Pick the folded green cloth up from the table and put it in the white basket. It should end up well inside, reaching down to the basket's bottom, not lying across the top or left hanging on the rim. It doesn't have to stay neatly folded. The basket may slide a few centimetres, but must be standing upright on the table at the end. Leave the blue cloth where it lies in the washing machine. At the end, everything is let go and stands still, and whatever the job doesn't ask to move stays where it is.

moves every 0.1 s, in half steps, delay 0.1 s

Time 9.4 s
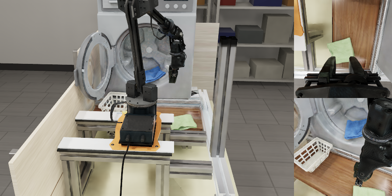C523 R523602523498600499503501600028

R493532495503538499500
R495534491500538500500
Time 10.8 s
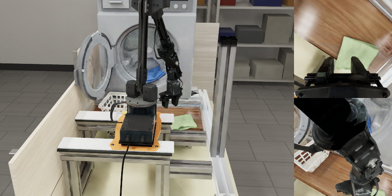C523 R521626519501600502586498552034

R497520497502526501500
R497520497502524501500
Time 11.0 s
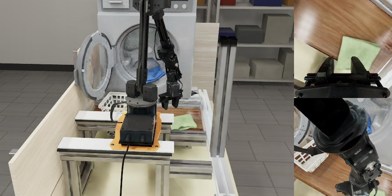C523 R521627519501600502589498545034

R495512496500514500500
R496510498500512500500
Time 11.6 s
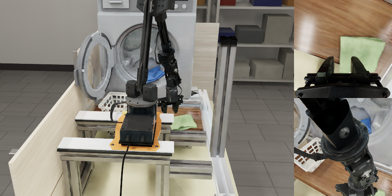C523 R521631518502600502595498530034

R496506498502508501500
hold
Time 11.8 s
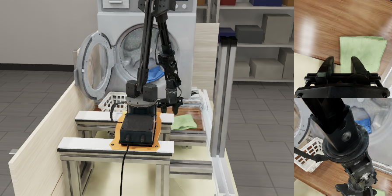C523 R521633518501600502597498524034

hold
hold
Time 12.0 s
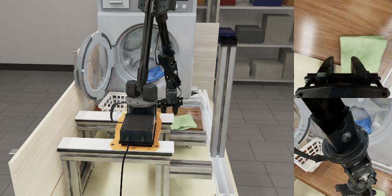C523 R521633518501600502597498524034

R498516499500502500500
R497528497
R496524494
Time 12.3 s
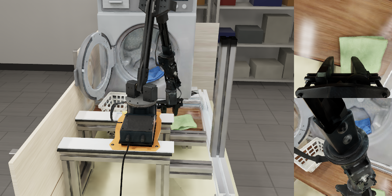C523 R521635518502600503598498522034

R499518497497500501500
R498518499
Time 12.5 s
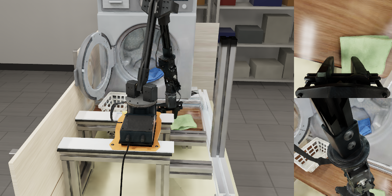C523 R521637517501600502598499521034

R498518499
R499516502
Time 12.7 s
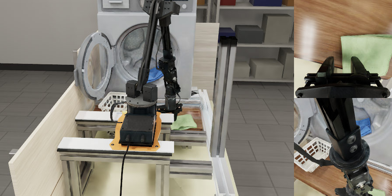C523 R520639517501600501598499521034

R502510501
R501510503
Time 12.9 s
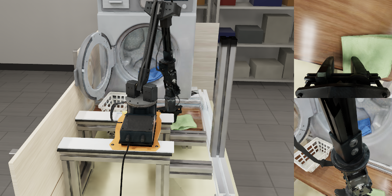C523 R520641516501600501598499521034

R501514503
R500514500
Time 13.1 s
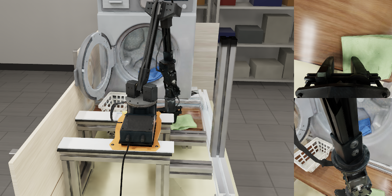C523 R520641516501600501598499521034

R499510497497500501466
R500506500497502501466
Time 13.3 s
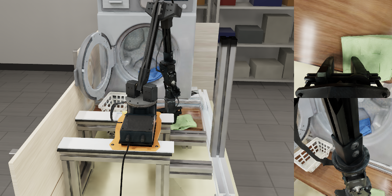C523 R520642517502600503598498521028

R496506498497500503479
R497506497497500501492
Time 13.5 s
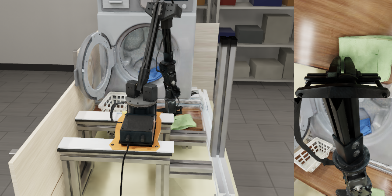C523 R521642517502600503598497521009

R497506497497500501492
R499504497499500502492
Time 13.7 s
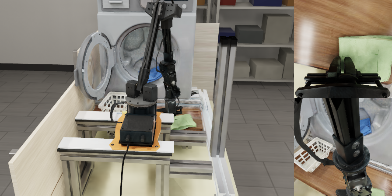C523 R521642517502600503598497522009

R498504495
R497504497
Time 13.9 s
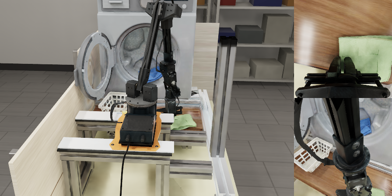C523 R521642517502600503598497522009

R497504497
R497504497
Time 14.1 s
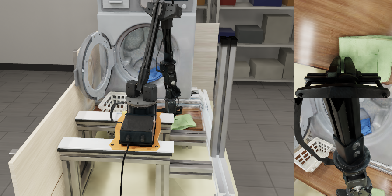C523 R521642518502600503598497522009

R497504497
R499504497
R499504497
R499504497
R499504497
R497504497
R497504497
R497504497
R499504497
R496458498
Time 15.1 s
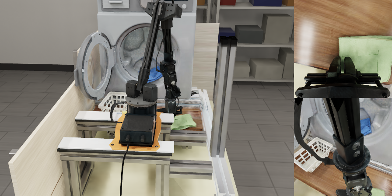C523 R521642518502600503598497522009

R496412498
R500388504502490496492
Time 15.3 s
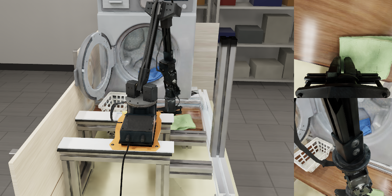C523 R519638516499600499598501521009

R504386511507484494492
R499396508506472496492
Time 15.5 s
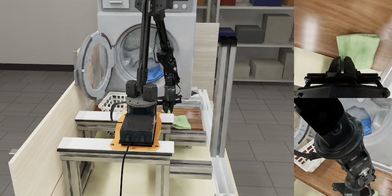C523 R519628516499600498597502524009

R502400512507464494492
R498404514507462494492
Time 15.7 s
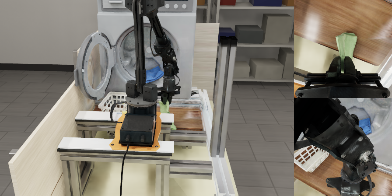C523 R517618515497600497594503534009

R493402516507460494492
R474412519507460494492
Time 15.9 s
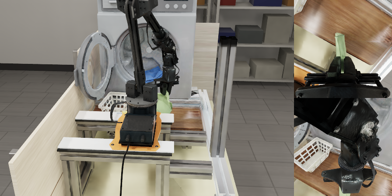C523 R516610516497600498589503546009

R459422524507460494492
R447442527506460496492
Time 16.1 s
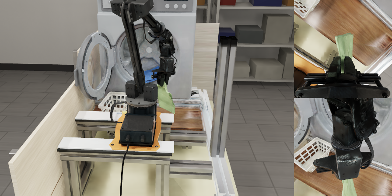C523 R513602518498600498582503558009

R440460528506464496492
R452472520503474497492
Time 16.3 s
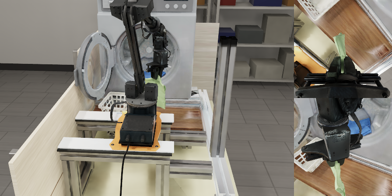C523 R509598520498600499575502566009

R450480520503474497492
R441486525504470495492
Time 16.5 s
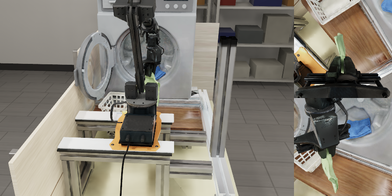C523 R502596522498600499565502576009

R447490521503472497492
R447492521503474497492
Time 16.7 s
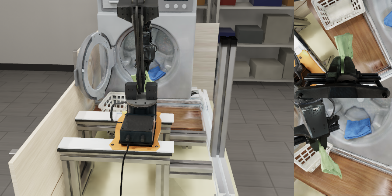C523 R496595524499600501557500582009

R441496525501472498492
R449496521501474498492
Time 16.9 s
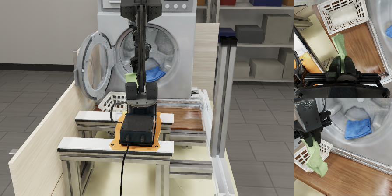C523 R490594526499600500550501587009

R447498521503474499492
R444498524503472497492
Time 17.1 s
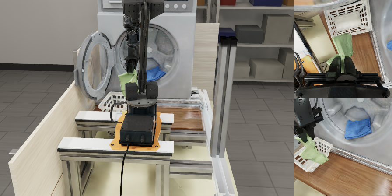C523 R485595527499600499541502591009

R448500523503476497492
R456500520503484499492
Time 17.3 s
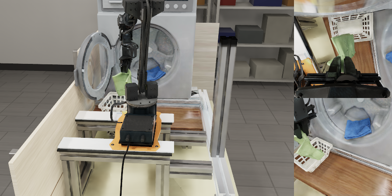C523 R481595528499600498534502594009

R466500518504490500492
R473500517504492500492
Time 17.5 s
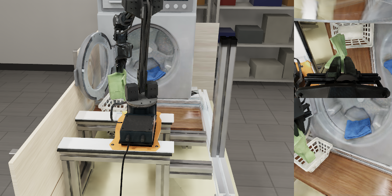C523 R475596530500600498528502596009

R478498515504494500492
R482496512
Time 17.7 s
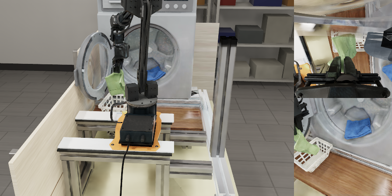C523 R473596531499600498525502597009

R484496511504498500492
R484496511
